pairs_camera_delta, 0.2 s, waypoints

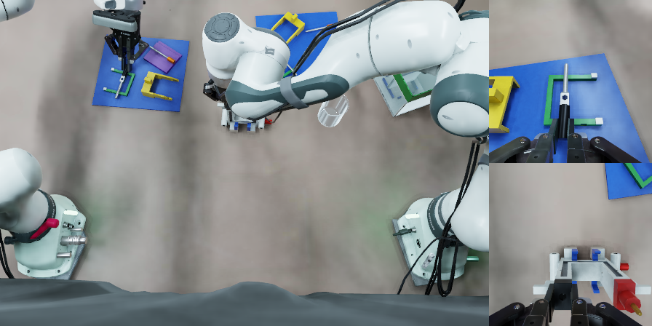R -39 -164 1112, 1 29 96, 100 7 -3, 21. L -365 -300 1256, -17 83 54, -97 -25 7, 14. Camera 1146, 1 -29 -96

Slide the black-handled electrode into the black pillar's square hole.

R: position x=+2 y=-4 z=-7 rotation rx=-1.6 ry=+4.3 rz=+12.8 grip=-21 | L: position x=+0 y=+0 z=+0 grip=-14
